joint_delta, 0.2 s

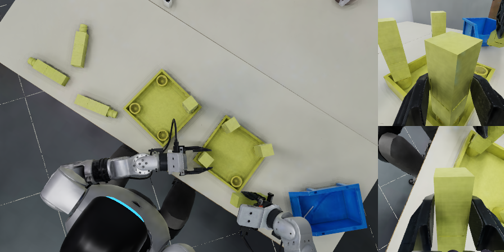R joints -93 -95 132 13 38 -58 54, 184 -226 103, -8 61 -79, 92 36 18, 31. L joints -2 14 -45 -19 -4 11 -5, 222 -89 81, 60 -80 -10, -80 -60 0, 42. Camera 228 -22 1043, 4 3 -100, 55 -83 0

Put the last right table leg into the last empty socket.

R541503514521653453531469 L500500500500500500500458
